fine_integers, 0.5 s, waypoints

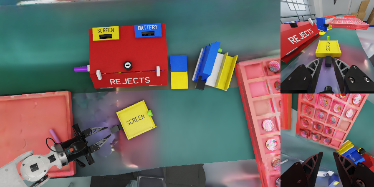R 444 -470 248, 15 9 -98, -50 87 0, 32. L 229 170 67, 37 -79 -49, -90 -43 0, 26. Camera 301 -1 868, 9 5 -99, 0 -100 -5
44431,-47005,24769,-7648,28706,708,3206,22899,16989,6682,19610,-12488,11546,2562

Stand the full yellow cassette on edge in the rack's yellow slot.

44423,-47029,24752,-7644,28710,715,3248,22520,16909,6658,19648,-12462,11501,4408
